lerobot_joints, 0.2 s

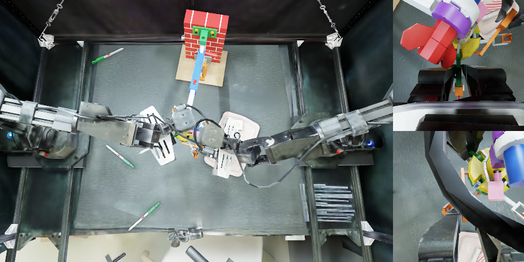R joints 16 -8 28 -41 34 58, -53 -30 213, 17 71 -69, 97 -24 0, 8. L joints -9 0 10 14 61 -38, -21 56 198, 16 -34 -93, -92 -39 -2, 7. Camera -165 -10 877, 23 -1 -97, -1 -100 1
{"right_j1.pos": 16.2, "right_j2.pos": -8.4, "right_j3.pos": 27.6, "right_j4.pos": -40.7, "right_j5.pos": 34.5, "right_j6.pos": 57.7, "right_grip.pos": 12, "left_j1.pos": -9.3, "left_j2.pos": -0.4, "left_j3.pos": 10.4, "left_j4.pos": 14.0, "left_j5.pos": 61.2, "left_j6.pos": -37.6, "left_grip.pos": 12}

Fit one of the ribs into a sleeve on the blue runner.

{"right_j1.pos": 16.3, "right_j2.pos": -8.4, "right_j3.pos": 27.6, "right_j4.pos": -40.7, "right_j5.pos": 34.6, "right_j6.pos": 57.7, "right_grip.pos": 0, "left_j1.pos": -8.4, "left_j2.pos": -1.1, "left_j3.pos": 10.9, "left_j4.pos": 12.6, "left_j5.pos": 60.6, "left_j6.pos": -34.2, "left_grip.pos": 0}
